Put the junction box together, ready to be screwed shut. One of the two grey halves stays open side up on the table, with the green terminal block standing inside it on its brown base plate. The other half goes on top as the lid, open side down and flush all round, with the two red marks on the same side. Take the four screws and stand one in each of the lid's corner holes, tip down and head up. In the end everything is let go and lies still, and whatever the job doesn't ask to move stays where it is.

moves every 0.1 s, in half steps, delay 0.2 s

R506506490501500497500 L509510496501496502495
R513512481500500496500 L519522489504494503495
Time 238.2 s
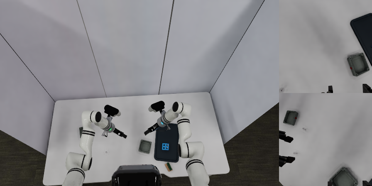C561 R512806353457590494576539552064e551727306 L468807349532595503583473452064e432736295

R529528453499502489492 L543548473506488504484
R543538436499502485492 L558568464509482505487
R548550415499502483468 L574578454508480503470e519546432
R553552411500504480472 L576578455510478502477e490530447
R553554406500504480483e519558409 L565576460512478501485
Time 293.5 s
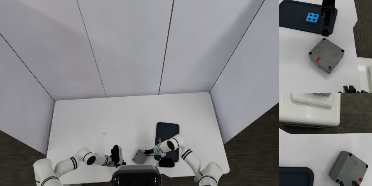C561 R509831325459591504409458504020e573745280 L476831310547588505517497402006e399732282

R547504502457582516500 L606492501501496530495e648536541
R549504501455582517500 L598498498499496527495e652518532
R546502503453578518500 L567510493500496518495
R548504504451578519500 L543514493502500508495
R545502505451574519500 L514516498
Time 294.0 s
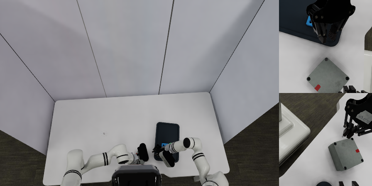C561 R521831327448585506450464579020e577747273 L497832311522597508525502403006e427738292

R544502504453570518500 L504512498e512490512
R533500504464550513500 L500506500e504484518
R521500503477532508500 L499500507
R508498503488516503500e495502503 L499498507
hold
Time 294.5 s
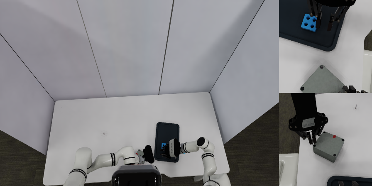C561 R531832328439579507507497600020e578746274 L501834310519598508525503403006e435737294

R496500497
hold
hold
hold
hold
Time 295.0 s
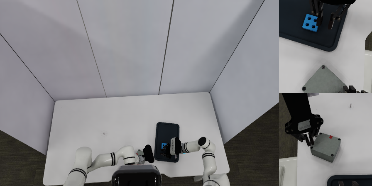C561 R531832329439579507512500599020e578746274 L501834310519598508525503403005e435737294

L501502502
hold
L501504502
L503506501
L500508500e506488513
L501508497e507486514
L501506506
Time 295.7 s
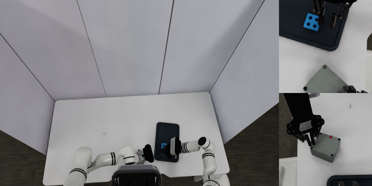C561 R531831329439579507512500599020e578746274 L501835311519598508525503403005e435737295

L500508504
L500506500
L502502499
hold
hold
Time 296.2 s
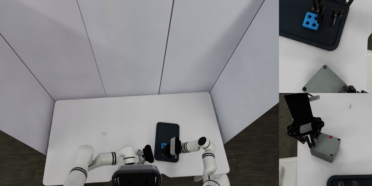C561 R531831329439579507512500599020e578746274 L501837311519598508525503403005e436735296

hold
hold
L499500498
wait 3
L497498499500500500514
L497496499500500500507
L496490502e501484515
L496484502e500482518
L479480521502490499508
L454482533503478501508
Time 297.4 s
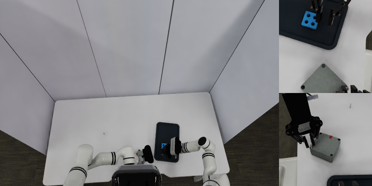C561 R531831329439579507512500599020e578746274 L500836310519598508525503403013e434734297

L416494553505462502506
L399504563506452499500
L386510567506450499500
L388510566505450497500
L389510565506450495500
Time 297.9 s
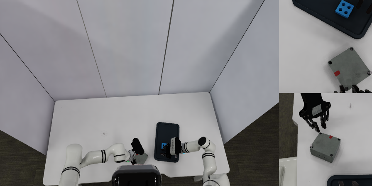C561 R531831329439579507512500599020e578746274 L484834321517597516552505415020e423733296

L388510566508448494500
L385512565508448494500
L387512565508450494500
L389512564509450491500e464510457
L388510562508450489500e472512460
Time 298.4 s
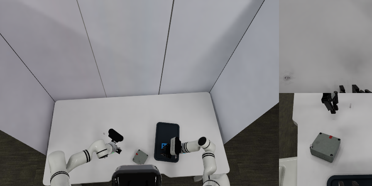C561 R531831329439579507512500599020e578746274 L458836338512595529585505447020e408733289

L402520551506458490500
L420524546507466492500
L457520531505480496500
L487520515501492497500
L506510508
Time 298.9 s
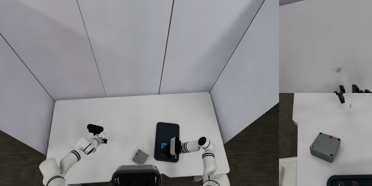C561 R531831329439579507512500599020e578746274 L434840353506592539598501481020e403735282

L507500506
L505498502
L504498503
L504498503
L504498503
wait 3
L503500512
L505500524
L510502540
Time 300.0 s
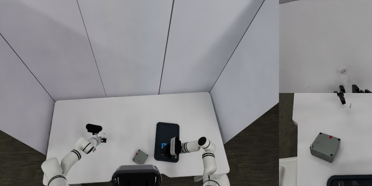C561 R531831329439579507512500599020e578746274 L433841354506592540599500484020e404736283

L512502549
L512506539
L511510524
L506512508
L505508506
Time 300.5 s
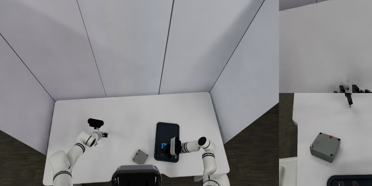C561 R531831329439579507512500599020e578746274 L434842363506591540599501483020e412735290

L504508503499498498489
L501506502499498498489
L503504501500498500493
L501504502
L501502502500502500490
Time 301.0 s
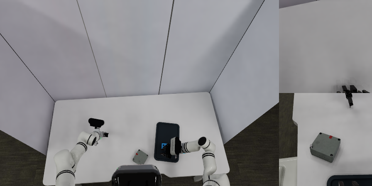C561 R531831329439579507512500599020e578746274 L435845364507592540599500484010e416735291

L500502500500500500490
L500500500502498499495
L500500500500500500495
L496502497500500500495
L496500500
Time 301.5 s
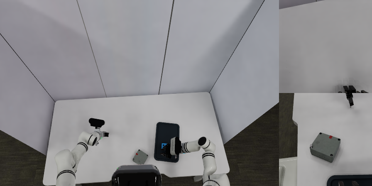C561 R531831329439579507512500599020e578746274 L436845365507591540599500484005e417736292

hold
hold
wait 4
L502492499
L504486498498502501495
L524476486496518502495
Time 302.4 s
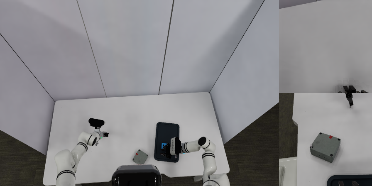C561 R531831329439579507512500599020e578746274 L435845365507591540599500484005e417736291

L545470474495530504495
L575472462494546505495
L591478453491558504495
L608476451492562502495
L608476453494562501495
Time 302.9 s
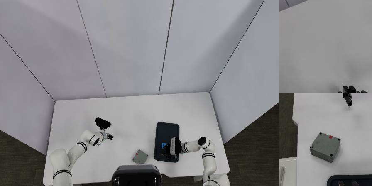C561 R531831329439579507512500599020e578746274 L447839358514593533591502458005e412733292

L609476451495564498495
L612476447496562495495
L614476446498562492495e536504512
L616478445500564491495e545508510
L608482447500556491495
